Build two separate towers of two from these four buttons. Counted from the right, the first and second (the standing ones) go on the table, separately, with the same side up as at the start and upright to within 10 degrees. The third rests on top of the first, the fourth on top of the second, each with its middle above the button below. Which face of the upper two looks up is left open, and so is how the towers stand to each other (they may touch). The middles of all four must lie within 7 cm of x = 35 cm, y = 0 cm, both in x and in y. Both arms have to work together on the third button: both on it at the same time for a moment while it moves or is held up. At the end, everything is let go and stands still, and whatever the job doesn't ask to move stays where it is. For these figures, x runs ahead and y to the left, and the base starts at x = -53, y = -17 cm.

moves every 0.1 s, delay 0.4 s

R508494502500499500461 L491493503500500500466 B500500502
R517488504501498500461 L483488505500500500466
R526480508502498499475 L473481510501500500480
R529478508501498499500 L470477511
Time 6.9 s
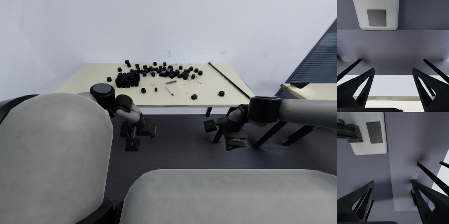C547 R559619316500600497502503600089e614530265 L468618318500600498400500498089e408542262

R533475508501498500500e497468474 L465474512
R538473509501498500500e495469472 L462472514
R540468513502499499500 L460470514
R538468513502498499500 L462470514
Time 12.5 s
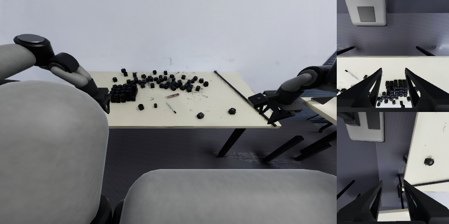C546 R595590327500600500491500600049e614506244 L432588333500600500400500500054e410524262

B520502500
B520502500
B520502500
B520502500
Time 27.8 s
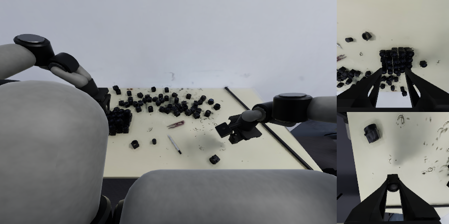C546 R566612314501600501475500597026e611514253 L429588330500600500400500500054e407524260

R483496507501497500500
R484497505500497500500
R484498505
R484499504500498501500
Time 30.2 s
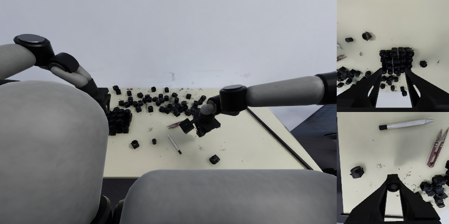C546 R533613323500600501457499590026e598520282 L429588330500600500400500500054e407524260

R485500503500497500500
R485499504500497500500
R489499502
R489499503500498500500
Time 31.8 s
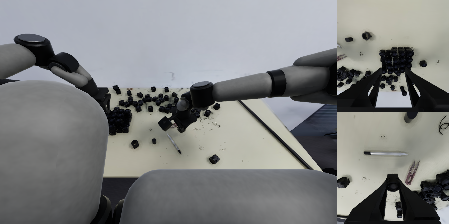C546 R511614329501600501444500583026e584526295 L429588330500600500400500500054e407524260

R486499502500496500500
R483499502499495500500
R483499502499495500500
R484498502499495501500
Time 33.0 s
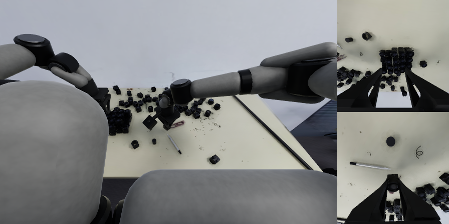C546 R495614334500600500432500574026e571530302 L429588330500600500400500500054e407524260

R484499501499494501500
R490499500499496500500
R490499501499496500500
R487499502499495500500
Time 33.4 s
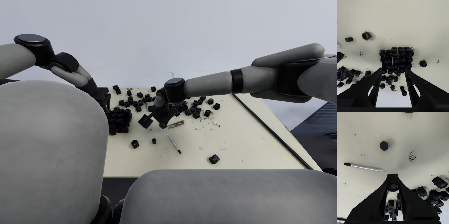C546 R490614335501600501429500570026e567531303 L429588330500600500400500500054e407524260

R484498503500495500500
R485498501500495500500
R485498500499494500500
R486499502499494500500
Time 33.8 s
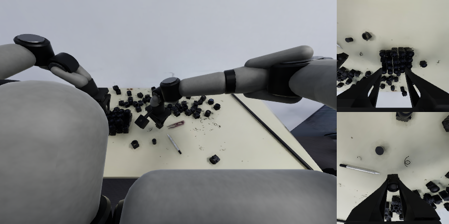C546 R485615336500600500425500566026e563532304 L429588330500600500400500500054e407524260

R485499502499494500500
R488499500499495500500
R487499500500495500500
R487500502500494500500
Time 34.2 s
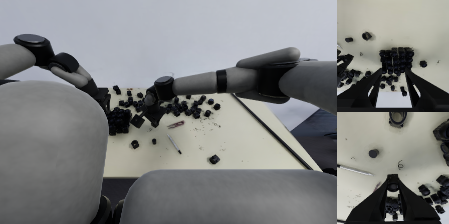C546 R480615338500600500421500561026e559534305 L429588330500600500400500500054e407524260

R485499502499493500500
R485500501499493500500
R486502501499493500500
R487502500499493500500
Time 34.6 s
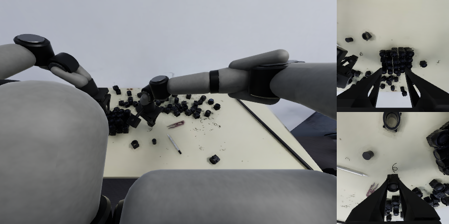C546 R475615339500600501417500556026e554535306 L429588330500600500400500500054e407524260

R489503501499493500500
R490503500500494500500
R492504500500495500500
R493503499499495500500
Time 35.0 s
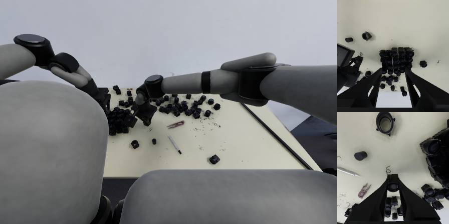C546 R470616341500600500413500549026e549536306 L429588330500600500400500500054e407524260

R495503499499495500500
R496503500500495501500
R496504499500495501500
R497504500499496500500
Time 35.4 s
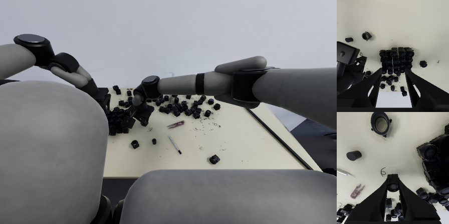C546 R466618342500600500410500543026e546538306 L429588330500600500400500500054e407524260

R497503499499496500500
R497502499
R498502499
R498503499
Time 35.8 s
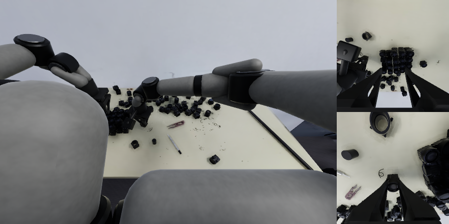C546 R465620342500600500407500538026e544539306 L429588330500600500400500500054e407524260

R499504499
R499504498
R499503499
R499503499
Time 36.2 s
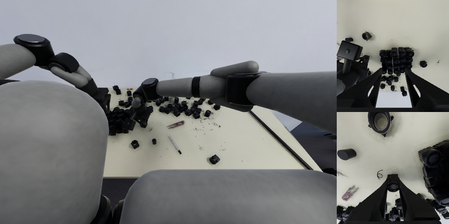C546 R465621342501600500407501536026e543541306 L429588330500600500400500500054e407524260

R499504499
R499505498
R499503498
R499501498
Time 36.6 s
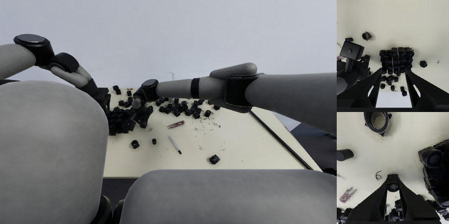C546 R464623342500600500407500536026e542542306 L429588330500600500400500500054e407524260

hold
hold
hold
hold
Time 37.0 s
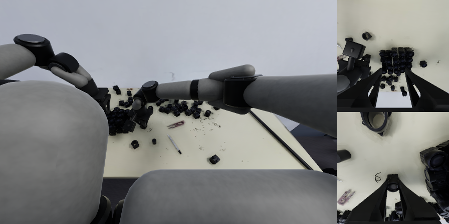C546 R464624342500600500407500536026e542542305 L429588330500600500400500500054e407524260

R500499500500500500518
R500500500500500500518
R500500500500500500511
hold
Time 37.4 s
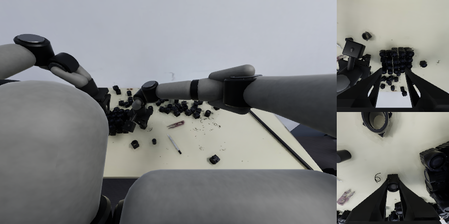C546 R464624342500600500406500535026e542542305 L429588330500600500400500500054e407524260

hold
hold
R500486500
R501472500
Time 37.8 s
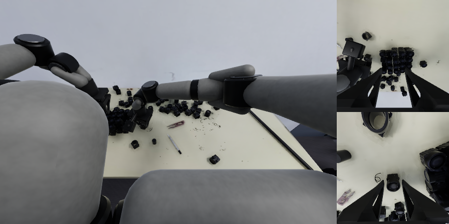C546 R464624342500600500406500535042e542542305 L429588330500600500400500500054e407524260

R516463504500500500508
R533462510501502500508
R536479512501503498500
R526493509
R516499503
R513498500
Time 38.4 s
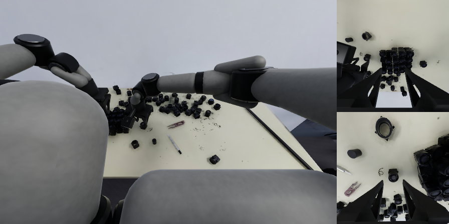C546 R466614341499600500406499533047e546537306 L429588330500600500400500500054e407524260

R514497501
R517498503
R516498503
R515499502
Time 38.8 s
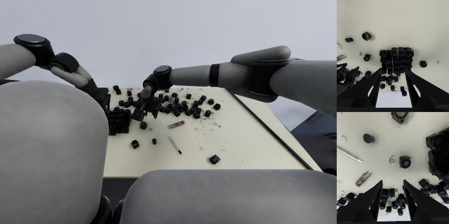C546 R476611345500600501406500535049e554533306 L429588330500600500400500500054e407524260

R515499502
R515499502499501500500
R515498503
R515498503
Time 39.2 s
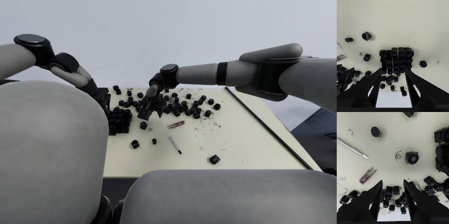C546 R482610347500600501406500535049e559532305 L429588330500600500400500500054e407524260

R515498502
R512498501
R512499501
R513499501
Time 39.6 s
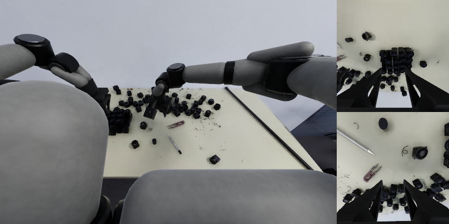C546 R488610348501600501407500536049e562531304 L429588330500600500400500500054e407524260

R515498502
R516498503
R515498502
R514499502500501501500
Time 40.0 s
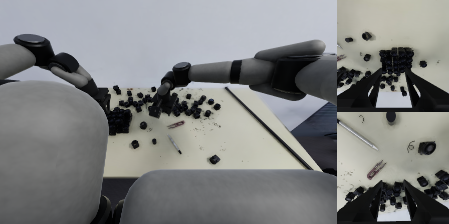C546 R493610349500600501407500536049e566530303 L429588330500600500400500500054e407524260

R509499500
R510499500
R511498501
R515498503
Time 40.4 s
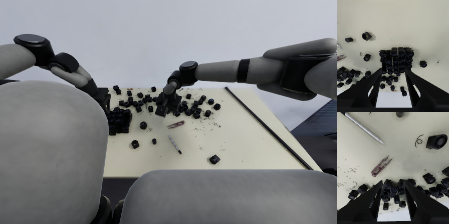C546 R499610351500600501407500536049e570529302 L429588330500600500400500500054e407524260

R516498503
R515498503
R512498502
R512498502
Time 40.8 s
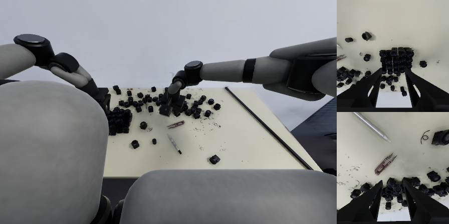C546 R503610351500600501407500536049e572528301 L429588330500600500400500500054e407524260

R513498503
R515498503500501500500
R516498504
R516498504
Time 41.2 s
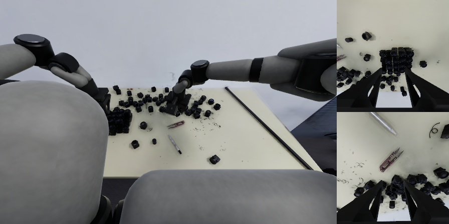C546 R509610352500600501407500537049e575527300 L429588330500600500400500500054e407524260

R510498503
R510498503
R513498503
R517498505
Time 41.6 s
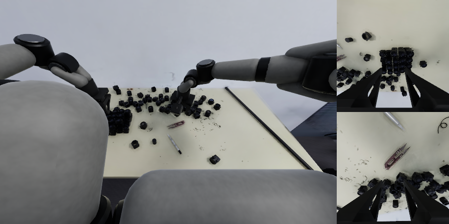C546 R514610353500600500407500537049e578527299 L429588330500600500400500500054e407524260

R518498506500502499500
R516498505
R515498505
R516497506
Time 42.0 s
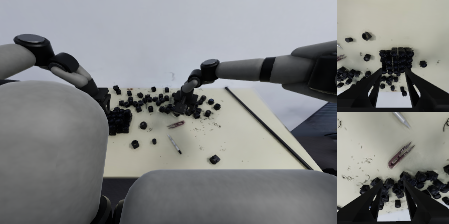C546 R518610353499600499407500537049e580526298 L429588330500600500400500500054e407524260

R517497506
R517498506501502500500
R512498505
R513498505
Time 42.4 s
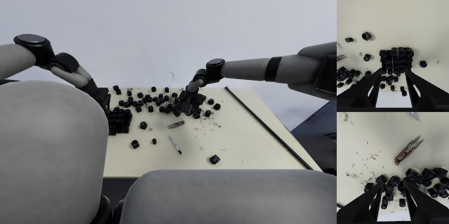C546 R523611354500600499407500537049e582526297 L429588330500600500400500500054e407524260

R514498504
R517498505
R517498505
R515498505
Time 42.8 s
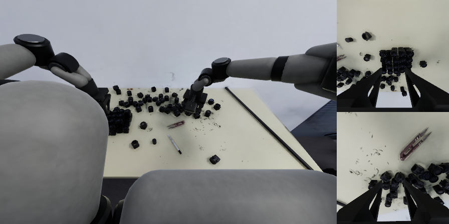C546 R529610356500600499408500538049e584525295 L429588330500600500400500500054e407524260

R516499505
R517499505500502500500e508503496
R514500504
R514501502
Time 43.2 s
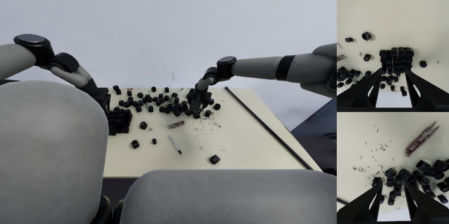C546 R534610357500600500408500538049e586525294 L429588330500600500400500500054e407524260

R515501502
R517501503
R518500504
R515500504500502500500
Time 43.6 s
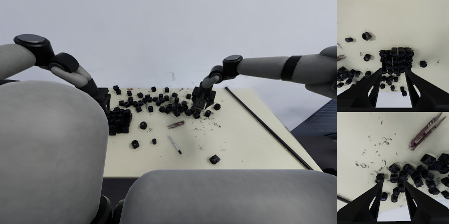C546 R539609359499600500408499539049e588526293 L429588330500600500400500500054e407524260

R514500504
R509500502
R508501502
R508502502
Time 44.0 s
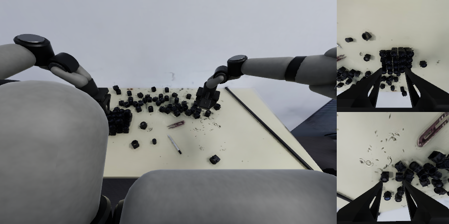C546 R544610360500600500408500540049e589526293 L429588330500600500400500500054e407524260

R511502503
R509501502
R508501502
R507502502501501500500
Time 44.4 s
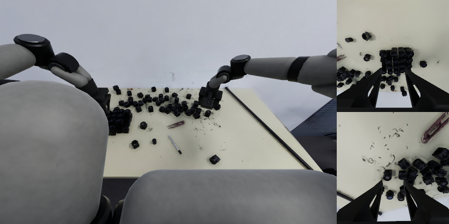C546 R548610361500600500408500540049e590526292 L429588330500600500400500500054e407524260

R508503502
R508503501
R506502501
R504502501
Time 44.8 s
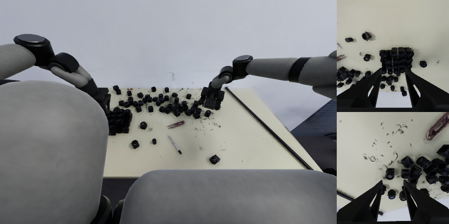C546 R550611362500600500408500540049e590527292 L429588330500600500400500500054e407524260

R504503501
R503504501
R503505501
R502504501
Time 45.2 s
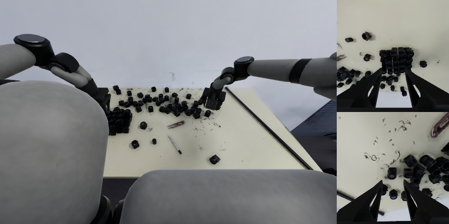C546 R552612362500600500409500541049e591527292 L429588330500600500400500500054e407524260

R502504501
R502504501
R502504501
R500504501
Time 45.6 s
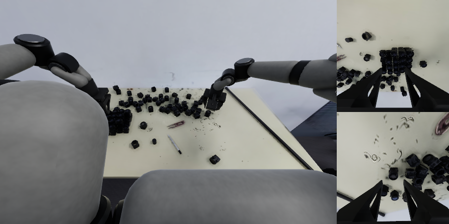C546 R553614362500600500409500541049e591528292 L429588330500600500400500500054e407524260

R500502501
hold
hold
hold
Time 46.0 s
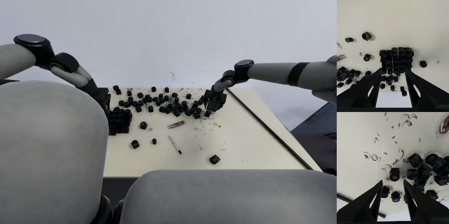C546 R554616362500600500409500541049e591529292 L429588330500600500400500500054e407524260

R498503502500501500500
R497505504
R497507504
R498507502
R499506501
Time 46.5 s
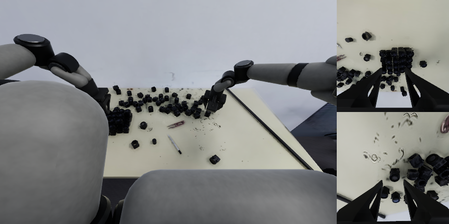C546 R554616362500600500409500542049e590529292 L429588330500600500400500500054e407524260

R500506501500502500500
R500505501
R500505501
R501505501
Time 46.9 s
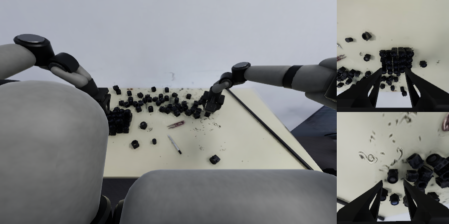C546 R553619363500600500409500542049e589531293 L429588330500600500400500500054e407524260

R501506501
R501506501
R500505501
R501505501
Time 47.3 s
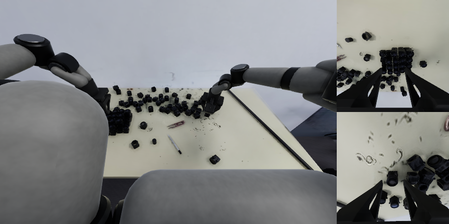C546 R553621363500600500409500542049e589532294 L429588330500600500400500500054e407524260

R501505502
R501505502
R500505501
R500503502
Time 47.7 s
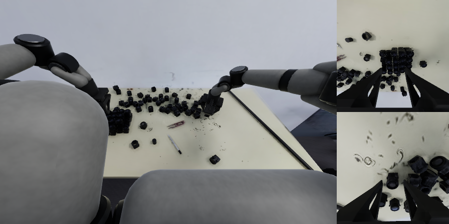C546 R553623363500600500409500542049e589533294 L429588330500600500400500500054e407524260

R501502502500501500495
R501500502500501500495
R500500501500500500493
R500500500500500500493
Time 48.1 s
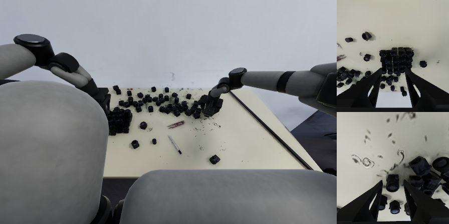C546 R553625363500600500409500542049e588534294 L429588330500600500400500500054e407524260

R500499500500500500493
R500500500500500500493
R500500500500500500493
R500500500500500500493
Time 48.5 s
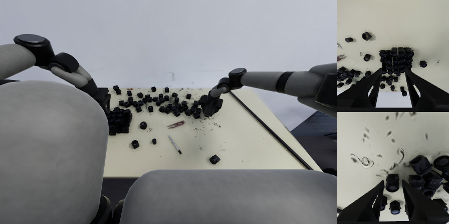C546 R553625363500600500410500543041e588535295 L429588330500600500400500500054e407524260

R500500500500500500493
R500500500500500500493
R500500500500500500493
R500500500500500500495
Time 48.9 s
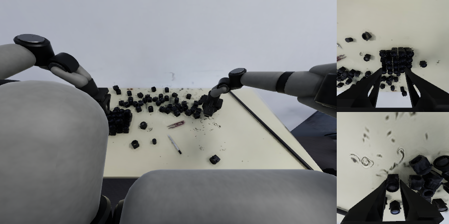C546 R553625363500600500410500543030e588535295 L429588330500600500400500500054e407524260

R500500500500500500495
R500500500500500500507
hold
hold
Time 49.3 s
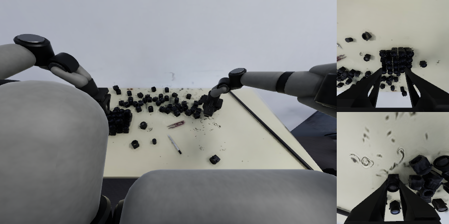C546 R553625363500600500410500543026e588535295 L429588330500600500400500500054e407524260

hold
R500486500
R499472500
R486461495
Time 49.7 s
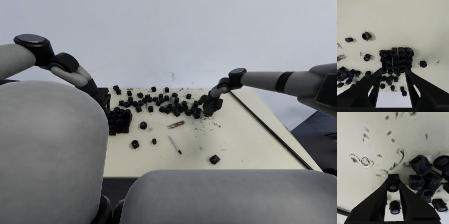C546 R553625363500600500410500543026e588534295 L429588330500600500400500500054e407524260

R474459490
R475475491
R483490494
R489499494
R488500492
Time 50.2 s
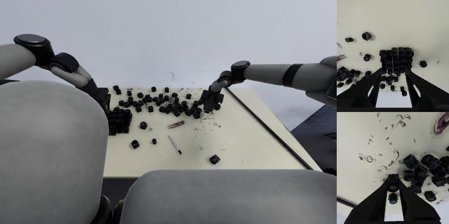C546 R550615362500600500410500543026e589530293 L429588330500600500400500500054e407524260

R485497493
R486496494500499500500
R488497495
R487498495
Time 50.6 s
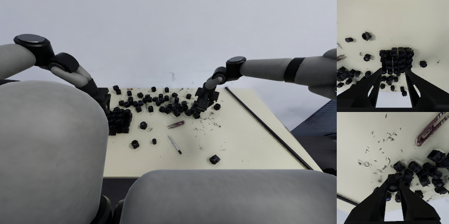C546 R542611360500600500409500542026e589526293 L429588330500600500400500500054e407524260

R486499495
R483498494
R483498494
R484498494
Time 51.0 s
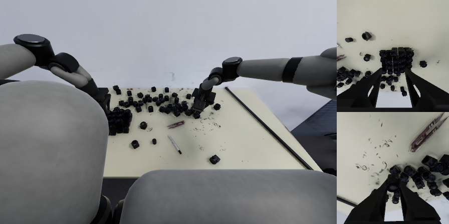C546 R538610358500600501409499542026e588526293 L429588330500600500400500500054e407524260

R485499494
R490499495
R489499496
R488499497
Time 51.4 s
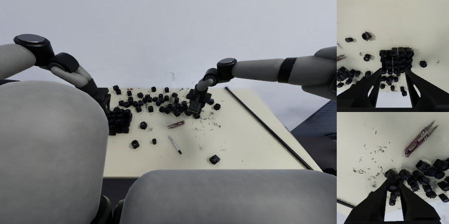C546 R532610356500600501409499542026e587526294 L429588330500600500400500500054e407524260

R483499496500499500500
R482499495
R484500495
R487499496
